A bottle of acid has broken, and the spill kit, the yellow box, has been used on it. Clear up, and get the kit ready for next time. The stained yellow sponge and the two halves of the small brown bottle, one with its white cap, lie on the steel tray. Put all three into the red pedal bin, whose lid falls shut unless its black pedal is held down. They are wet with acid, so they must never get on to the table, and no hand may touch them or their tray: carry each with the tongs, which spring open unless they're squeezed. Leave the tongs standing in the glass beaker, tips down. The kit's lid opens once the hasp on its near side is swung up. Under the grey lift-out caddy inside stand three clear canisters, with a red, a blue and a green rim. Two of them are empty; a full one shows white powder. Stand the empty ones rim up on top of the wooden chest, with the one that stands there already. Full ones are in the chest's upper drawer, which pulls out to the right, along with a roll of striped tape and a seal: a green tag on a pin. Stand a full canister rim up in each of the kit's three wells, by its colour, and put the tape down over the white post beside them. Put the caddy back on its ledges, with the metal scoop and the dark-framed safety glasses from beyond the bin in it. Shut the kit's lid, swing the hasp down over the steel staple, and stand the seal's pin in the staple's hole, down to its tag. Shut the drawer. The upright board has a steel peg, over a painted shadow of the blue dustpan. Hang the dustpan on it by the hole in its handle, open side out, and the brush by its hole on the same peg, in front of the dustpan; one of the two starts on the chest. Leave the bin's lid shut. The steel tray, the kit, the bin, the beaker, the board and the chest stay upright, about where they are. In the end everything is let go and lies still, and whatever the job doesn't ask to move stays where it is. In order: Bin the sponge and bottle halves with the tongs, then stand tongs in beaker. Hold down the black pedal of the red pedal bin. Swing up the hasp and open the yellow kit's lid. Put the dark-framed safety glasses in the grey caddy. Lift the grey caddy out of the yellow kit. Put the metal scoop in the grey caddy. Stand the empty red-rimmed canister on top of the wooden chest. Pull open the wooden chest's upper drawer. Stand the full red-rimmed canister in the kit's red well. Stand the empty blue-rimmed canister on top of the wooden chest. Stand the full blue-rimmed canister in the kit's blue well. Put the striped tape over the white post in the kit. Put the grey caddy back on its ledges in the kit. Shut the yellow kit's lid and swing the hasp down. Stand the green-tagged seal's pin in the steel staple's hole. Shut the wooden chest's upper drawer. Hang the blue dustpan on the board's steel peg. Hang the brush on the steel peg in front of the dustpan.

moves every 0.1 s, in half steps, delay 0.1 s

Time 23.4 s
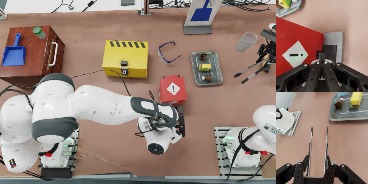C571 R668728371476579444480552583050e669611307 L542747305537571561512561422000e433621282

R422436567520510434500e351432488
R416424565526512440500e358434471
R409416564533514445500e369438454
R404408562537516454500e381442441
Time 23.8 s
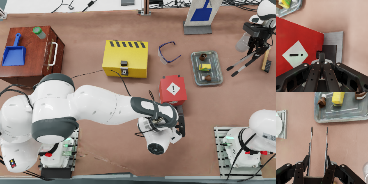C571 R655723381497588452497548588050e651604308 L542747305537571561512561422000e433621282

R398404556541516461500e398446431
R397402550543516469500e414452423
R397402541543516478500e430456419
R400404533541516484500e446462420
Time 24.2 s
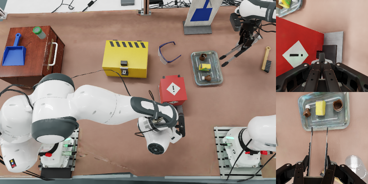C571 R638712390511594469510530595050e637598302 L542747305537571561512561422000e433621282

R405408525538514490500e460466421
R413414519536514495500e472472427
R424422514530512498500e480476434
R439432508525512501500e488480441
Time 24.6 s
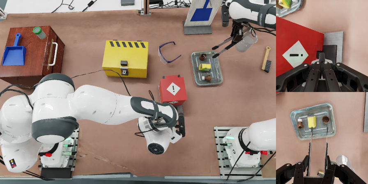C571 R622701395515598485517512598050e630594293 L542747305537571561512561422000e433621282

R454444506521510503500e494484452
R469456505515508504500e499488462
R485466501510506502500e499492471
R494472501507504501500
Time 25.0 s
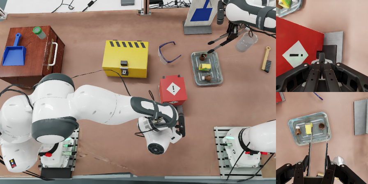C571 R615696396514599493520504598050e629592288 L542747305537571561512561422000e433621282

R498476501507504501500
R497476499507504501500
R496476500505504502500
R495474498504504500500
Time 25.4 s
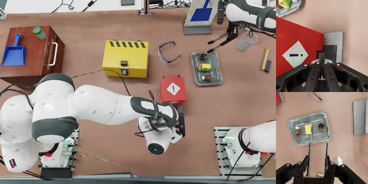C571 R615696396514599494520503598050e629592288 L542747305537571561512561422000e433621282

R495476498
R496482497
R500492496
R503500496
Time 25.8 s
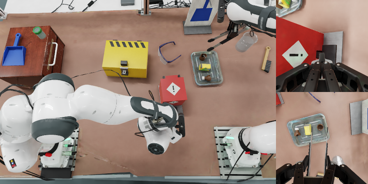C571 R614693397514599496522501598050e629592286 L542747305537571561512561422000e433621282

R503504496
R502504499
hold
hold
